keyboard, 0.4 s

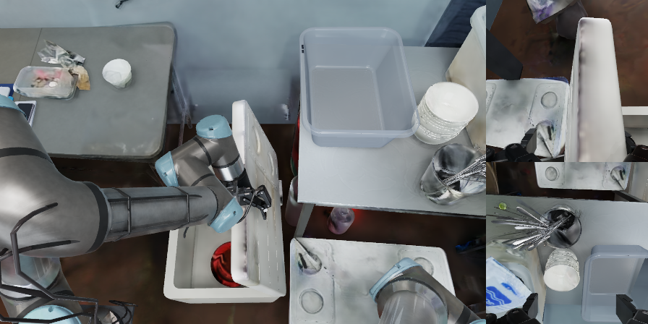R 474 510 349, 4 87 48, -100 1 5, 88. L -27 937 308, 24 86 -44, -97 24 -5, 87. Camera 1728, -4 89 46, 100 5 0

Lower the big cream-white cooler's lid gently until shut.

L> a22 f7 s1 k2 l2
